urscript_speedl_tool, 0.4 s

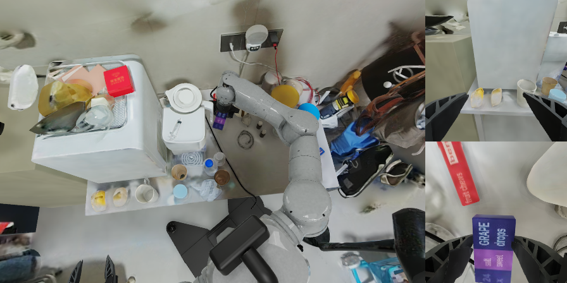R 44 969 500, -5 100 0, 95 5 -31, 52. L -374 778 -117, -18 27 95, 98 2 18, 79. Camera 1033, 0 94 35, 100 0 0

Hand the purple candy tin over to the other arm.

speedl(in_tool([-0.015, 0.053, -0.115, 0.17, 0.09, 0.13]), a=5) # right
rq_move(221) # right
speedl(in_tool([0.018, 0.172, 0.177, -0.85, -0.24, 0.32]), a=5) # left
rq_move(0) # left
